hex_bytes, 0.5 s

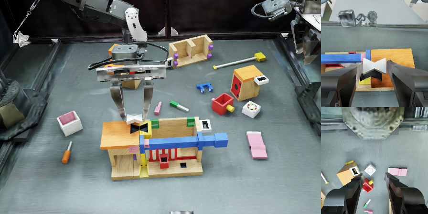R 323 377 557, 0 100 0, -1 0 -100, 36. L -72 448 438, 2 71 -71, -100 0 -3, 35. Camera 586, -2 70 72, 100 3 0

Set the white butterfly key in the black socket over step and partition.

8008008008008008006717AF7EF88F8127FE7F3FFF
